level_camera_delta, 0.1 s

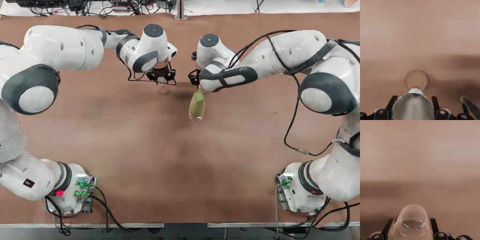R 118 991 550, 3 100 -1, 100 -3 1, 47. L -92 940 548, 0 100 0, 100 0 1, 45. Camera 1043, 0 94 34, 100 0 0

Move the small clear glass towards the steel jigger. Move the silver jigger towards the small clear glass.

R489514510500500503529 L506509510500499500530
